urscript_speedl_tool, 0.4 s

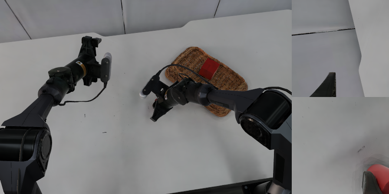R 47 876 356, -29 94 19, 55 0 84, 28. L -167 757 490, 27 59 76, -11 80 -58, 99. Camera 917, 0 92 40, 100 0 0

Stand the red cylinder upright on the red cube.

speedl(in_tool([0.030, 0.106, -0.191, -0.06, -0.03, 0.17]), a=5) # right
rq_move(198) # right
speedl(in_tool([0.000, 0.000, 0.000, 0.00, 0.00, 0.00]), a=5) # left
rq_move(1) # left
